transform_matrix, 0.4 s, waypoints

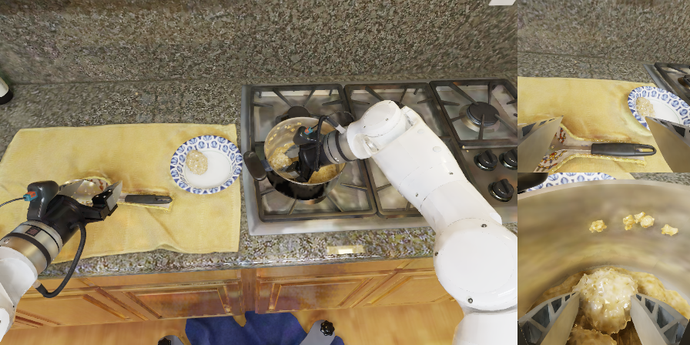R 644 -131 63, 28 63 -72, 91 -40 0, 40. L 561 275 172, 87 -25 -42, -20 -97 15, 85. Camera 171 -8 770, 54 -7 -84, -10 -99 2
right matrix: 0.290 0.915 0.281 0.644 0.660 -0.404 0.634 -0.131 0.693 0.001 -0.720 0.063; gripper: 0.040
left matrix: 0.447 -0.202 0.872 0.561 0.045 -0.968 -0.248 0.275 0.894 0.150 -0.423 0.172; gripper: 0.085

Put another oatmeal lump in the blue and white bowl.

right matrix: 0.292 0.914 0.281 0.644 0.660 -0.405 0.633 -0.132 0.693 0.001 -0.721 0.074; gripper: 0.000
